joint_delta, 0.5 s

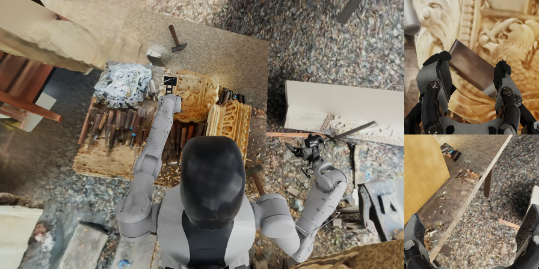R joints -111 -62 147 -117 -17 -43 55, 352 -453 198, 89 36 -28, 36 -93 -4, 120. L joints 35 -87 -67 -65 79 16 -72, 652 163 90, 60 4 -80, -3 -100 -7, 53. Camera -21 9 1240, 36 0 -93, -2 -100 0

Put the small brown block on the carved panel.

L492496529509468491512487
